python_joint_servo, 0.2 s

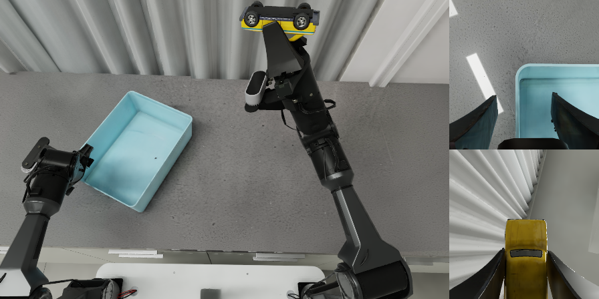R joints 15 90 -91 -25 -57 -106, 347 -101 539, 35 47 81, -94 24 26, 41. L joints 0 76 -64 21 65 -69, 284 368 111, 26 34 -90, 90 -43 10, 54. Camera 9 -37 805, 46 0 -89, 2 -100 1
right.servo_j([0.263, 1.575, -1.595, -0.440, -0.989, -1.851])
right.gripper.move(0.041)
left.servo_j([0.003, 1.332, -1.116, 0.363, 1.141, -1.212])
left.gripper.move(0.054)

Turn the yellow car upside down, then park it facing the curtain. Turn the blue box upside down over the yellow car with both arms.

right.servo_j([0.308, 1.526, -1.531, -0.471, -0.776, -1.600])
right.gripper.move(0.000)
left.servo_j([0.033, 1.353, -1.054, 0.346, 1.073, -1.200])
